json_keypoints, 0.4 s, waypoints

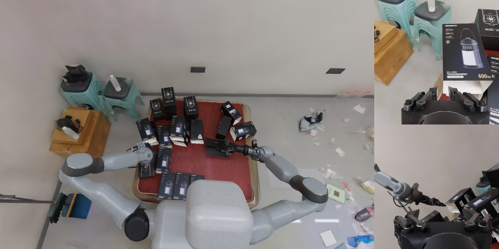R 456 -142 292, 12 99 -3, 86 -12 -50, 89. L 492 358 143, 57 28 -77, 44 -90 0, 24. Camera 10 46 1368, 48 0 -88, 5 -100 2
{"right": {"points": [440.8, -261.0, 296.4, 409.0, -135.2, 319.3, 502.4, -148.7, 265.4]}, "left": {"points": [422.8, 324.5, 235.7, 501.4, 338.7, 143.5, 482.3, 377.8, 143.4]}}

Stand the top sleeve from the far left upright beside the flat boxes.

{"right": {"points": [440.8, -261.0, 296.7, 408.6, -135.2, 319.7, 502.6, -148.8, 265.4]}, "left": {"points": [449.4, 336.6, 201.7, 527.8, 351.8, 109.7, 509.0, 389.9, 109.7]}}
